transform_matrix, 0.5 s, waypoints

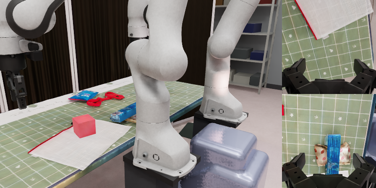R 304 -21 223, 1 -2 -100, -99 -10 -1, 85. L 299 548 212, 0 0 -100, -98 19 0, 85. Camera -446 832 467, 62 -72 -31, -76 -65 0
right matrix: 0.103 -0.995 0.015 0.304 -0.995 -0.103 -0.018 -0.021 0.019 -0.013 -1.000 0.223; gripper: 0.085
left matrix: -0.195 -0.981 -0.001 0.299 -0.981 0.195 -0.005 0.548 0.005 0.000 -1.000 0.212; gripper: 0.085

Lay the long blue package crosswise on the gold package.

right matrix: 0.120 -0.993 -0.007 0.298 -0.993 -0.120 -0.005 -0.021 0.004 0.007 -1.000 0.222
